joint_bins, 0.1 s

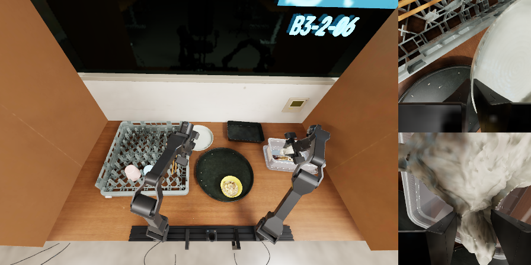R joints -35 130 121 -75 -19 47, 413 -467 126, 28 20 -94, -95 -12 -30, 34. L joints -18 94 82 -50 4 -84, 378 108 187, 42 -21 -89, 80 -38 46, 2. Camera -77 79 901, 63 -2 -78, 0 -100 2

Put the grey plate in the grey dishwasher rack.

128 133 133 124 128 127 70 128 128 128 128 128 128 0
